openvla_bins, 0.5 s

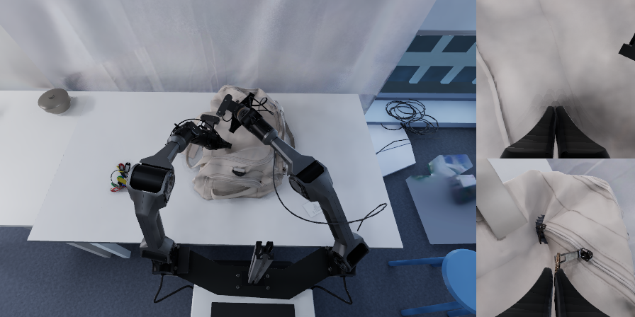R -3 -195 1023, -20 -32 93, 49 -85 -19, 2. L -67 -56 1017, 45 13 88, 85 24 -47, 0. Camera 945, -1 -51 -86

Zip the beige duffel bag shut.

125 131 129 129 128 128 0 128 128 128 128 128 128 0
